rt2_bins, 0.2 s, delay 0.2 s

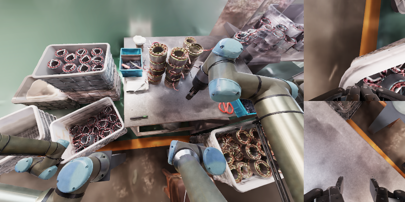R 341 -266 984, 0 -1 -100, -71 70 -1, 48. L 37 737 441, 1 2 -100, 99 13 1, 0. Camera 73 7 1496, 42 -8 -90, -7 -100 5

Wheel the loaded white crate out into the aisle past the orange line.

0 128 128 128 128 128 128 114 123 125 127 128 129 128 255
